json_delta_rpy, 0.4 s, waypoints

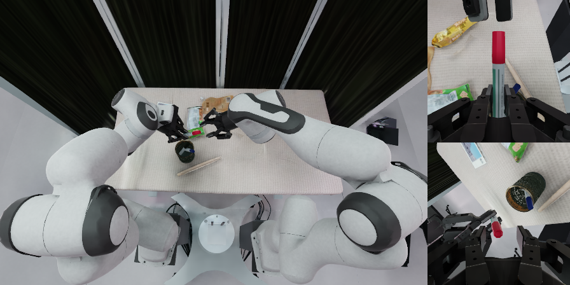R 382 70 269, -8 74 -67, -56 -59 -59, 42. L 376 165 215, 1 -58 -82, -100 1 -1, 14. Camera -26 21 1139, 38 2 -93, 8 -100 1

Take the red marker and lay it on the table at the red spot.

{"right": {"position": {"x": -5.3, "y": 34.4, "z": -13.7}, "rotation": {"roll": -12.0, "pitch": -1.4, "yaw": 25.0}}, "left": {"position": {"x": -36.5, "y": 115.2, "z": -46.8}, "rotation": {"roll": 15.7, "pitch": -2.8, "yaw": -16.2}, "grip": 0.00}}
